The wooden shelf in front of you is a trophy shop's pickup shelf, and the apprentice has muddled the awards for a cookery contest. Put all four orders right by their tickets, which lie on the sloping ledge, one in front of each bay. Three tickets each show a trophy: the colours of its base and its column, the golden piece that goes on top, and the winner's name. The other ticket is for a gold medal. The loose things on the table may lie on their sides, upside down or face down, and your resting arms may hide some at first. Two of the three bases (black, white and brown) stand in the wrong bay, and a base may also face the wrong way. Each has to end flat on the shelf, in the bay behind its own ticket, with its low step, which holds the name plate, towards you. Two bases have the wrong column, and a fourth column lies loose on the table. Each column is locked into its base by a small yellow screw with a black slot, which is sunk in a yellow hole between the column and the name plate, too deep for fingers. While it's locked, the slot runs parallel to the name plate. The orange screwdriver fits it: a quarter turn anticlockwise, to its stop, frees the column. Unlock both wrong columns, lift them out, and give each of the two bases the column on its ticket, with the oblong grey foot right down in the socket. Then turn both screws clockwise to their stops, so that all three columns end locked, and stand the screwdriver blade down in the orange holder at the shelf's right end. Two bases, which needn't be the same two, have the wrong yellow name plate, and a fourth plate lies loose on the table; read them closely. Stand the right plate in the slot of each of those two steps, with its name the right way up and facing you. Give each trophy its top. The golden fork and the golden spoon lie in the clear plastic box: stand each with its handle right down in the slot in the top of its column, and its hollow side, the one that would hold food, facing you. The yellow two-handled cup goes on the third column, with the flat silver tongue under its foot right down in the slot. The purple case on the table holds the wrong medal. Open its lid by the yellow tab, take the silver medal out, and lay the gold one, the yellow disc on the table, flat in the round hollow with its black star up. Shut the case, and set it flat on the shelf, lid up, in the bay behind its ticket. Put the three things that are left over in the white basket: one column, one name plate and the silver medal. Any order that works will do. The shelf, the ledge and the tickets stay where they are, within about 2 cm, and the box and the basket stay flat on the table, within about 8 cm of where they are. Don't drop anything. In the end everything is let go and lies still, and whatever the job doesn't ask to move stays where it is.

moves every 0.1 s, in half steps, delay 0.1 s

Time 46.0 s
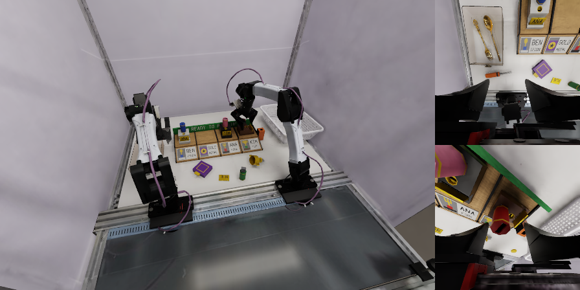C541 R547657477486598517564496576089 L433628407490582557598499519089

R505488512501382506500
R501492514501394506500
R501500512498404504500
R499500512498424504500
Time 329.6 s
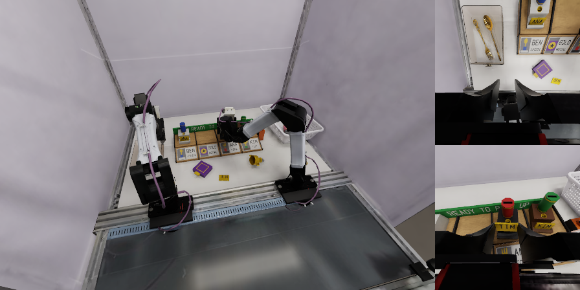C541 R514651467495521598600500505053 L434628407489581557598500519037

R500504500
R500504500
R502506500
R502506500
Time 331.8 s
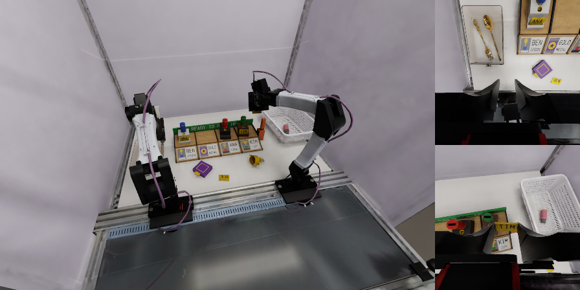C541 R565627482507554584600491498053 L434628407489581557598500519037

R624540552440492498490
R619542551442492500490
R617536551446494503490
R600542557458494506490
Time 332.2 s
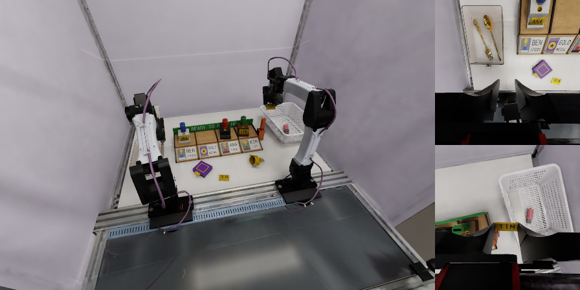C541 R586630494511571570599490495053 L434628407489581557598500519037

R583550566469494509490
R561584564475494512490
R547610566477496514490
R540624560479496516490
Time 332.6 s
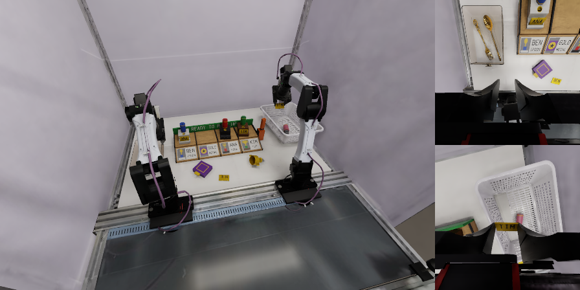C541 R604642508509582557600493494053 L434628407489581557598500519037

R539620567483498516490
R535596569491500513490
R533576567499500510490
R521554554505500508490
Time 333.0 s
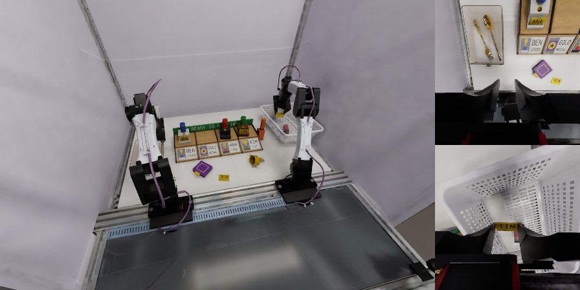C541 R611663517506588547600498492053 L434628407489581557598500519037

R510542541507498507490
R501538530507498505490
R494538523506498503490
R491542513
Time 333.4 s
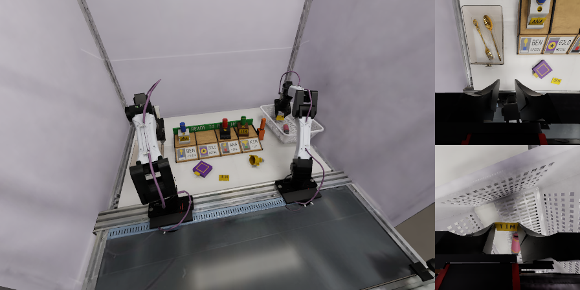C541 R614670520505588548600499491053 L434628407489581557598500519037

R492550499500498504490
R491546493496498504490
R491528495
R492516499
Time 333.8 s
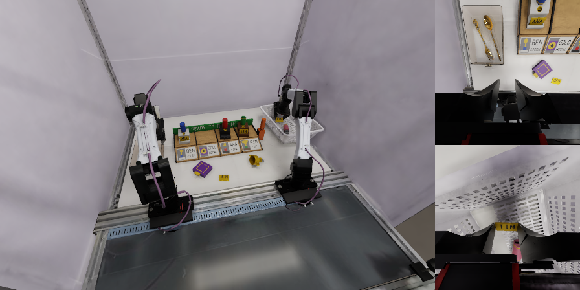C541 R614675521505587549600499491053 L434628407489581557598500519037

R492512497
R491512495
R491514493
R493514493
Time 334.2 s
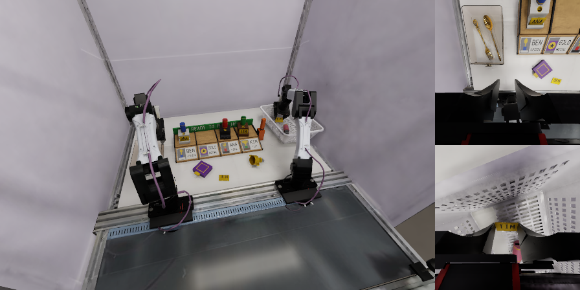C541 R614675522504587550600500492053 L434628407489581557598500519037

R493512493
R496508496
R498504498
hold
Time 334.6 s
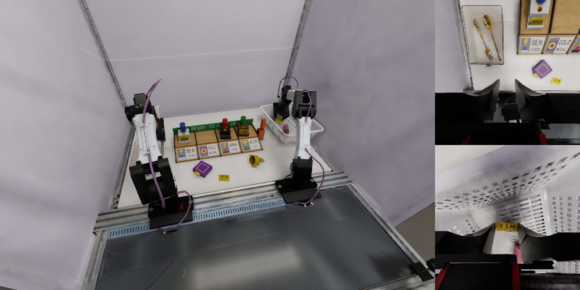C541 R613677521503587549600501492053 L434628407489581557598500519037

hold
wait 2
R500500500500500500518 L501502534518496504532
R498500500500500500518 L505506570535492507532
R500500500500500500517 L520522599553490509524
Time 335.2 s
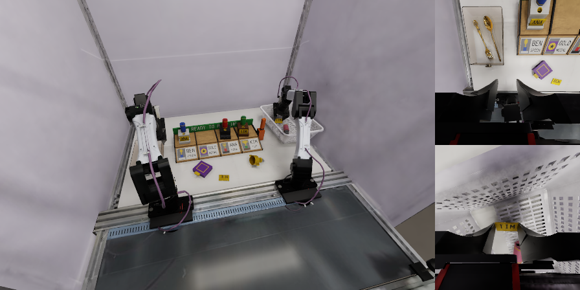C541 R613677521503587549600501492068 L434631410489580559598500518068

L532524617565488512500
R499474494496500500500 L536526621571488511500
R499450486494500501500 L534520625573486509500
R494424484498498498500 L530510624573484507500
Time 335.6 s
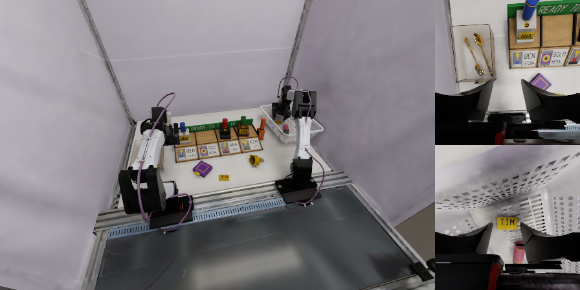C541 R613677520503588548600501492070 L442642420490567573599500514069

R491404487506498497500 L528502620573484505500
R486400455508496497500 L527494610569486503500
R479386428510494499500 L524490602566486502500
R475376388510492499500 L519486589560486500500
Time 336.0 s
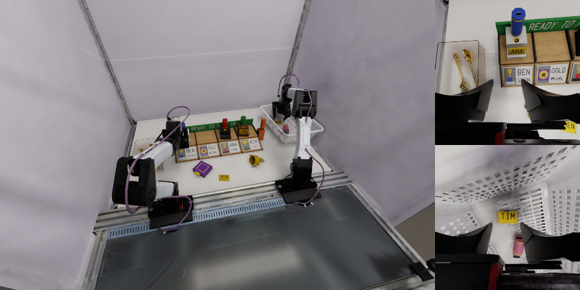C541 R612672513502590544600501493070 L450655435487548587599502513069

R474372376514490499500 L518486579554488499500
R468380362514486499500 L514486563544488498500
R464390357512484499500 L511486551538490498500
R460398353512482499500 L506480538532492497500
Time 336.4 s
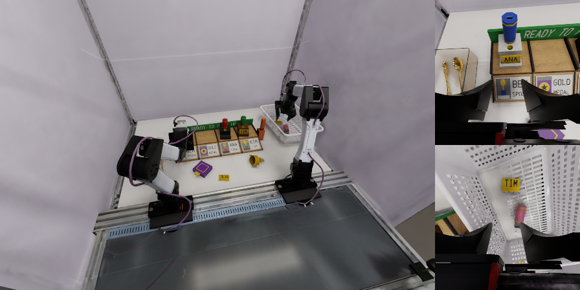C541 R609658494501589545600501496070 L453661442486538592599502514069

R455406348510480499500 L501476528526492497500
R454416338506480499500 L498470522522492498500
R453422332502478500500 L498472520520492498500
R456428336502480500500 L500484516514494501500
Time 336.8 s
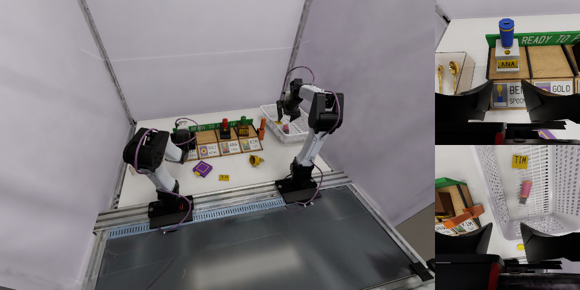C541 R602645472497586551600501504070 L455661445485530594599500515069

R460434337500482498500 L497492512510494501500
R466444353498484498500 L497492506508494501500
R469454366498484498500 L494488505508494501500
R477468392496488498500 L494486505508494501500
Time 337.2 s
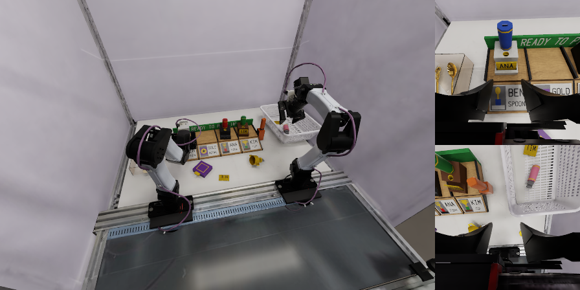C541 R596633451493583556599500512070 L455662447485528595599500515069

R483478411496490498500 L492486505506494501500
R489486433496494498500 L494490503504494502500
R491488449496496498500 L494490503504494500500
R495492464 L494490503504496500500
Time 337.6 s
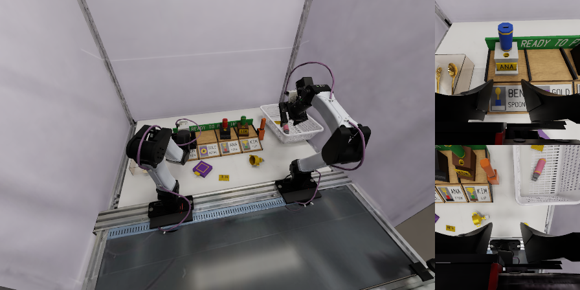C541 R592629440489582556598500518070 L455661447484527595599500516069

R500494476 L496490502
R504494483 L498492502
R505492487 L498494502
R505492489 L498494502
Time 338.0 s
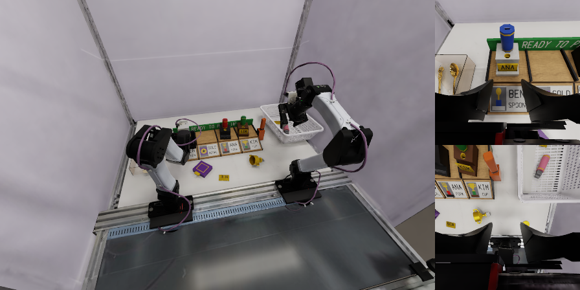C541 R592629438488583554598501520070 L454661447483526595598500518069

R505492489 L500496502
R505492491 L500496502
R503490494 L502496502
R504492498 L500496502
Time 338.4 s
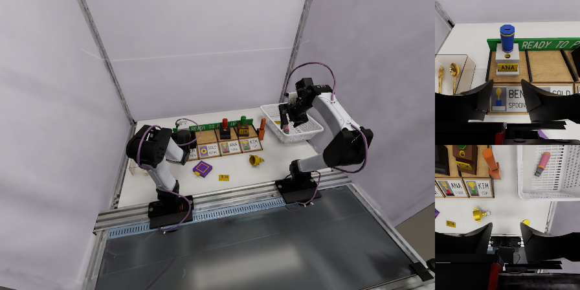C541 R592629437489584554598501520070 L454661447483526595598500518069

R502494502 L502496502
R500494504 L502496502
R500494504 L502496502
R498494504 L502496502
